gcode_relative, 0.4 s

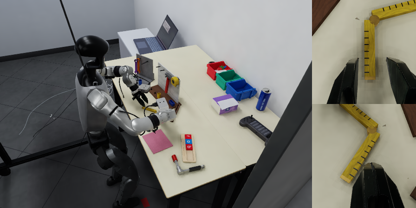R 304 -95 40, 0 75 -67, 100 -1 -1, 0. L 269 31 43, 39 -43 -81, -73 -68 1, 32. Camera -80 -961 913, 30 71 -64, 92 -39 0

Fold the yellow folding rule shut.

T1 G91 G1 X-0.1 Y-1.1 Z-0.5 A-0.2 B0.2 C-0.3 S0.0
T2 G91 G1 X0.0 Y0.0 Z0.0 A0.0 B0.0 C0.0 S32.0
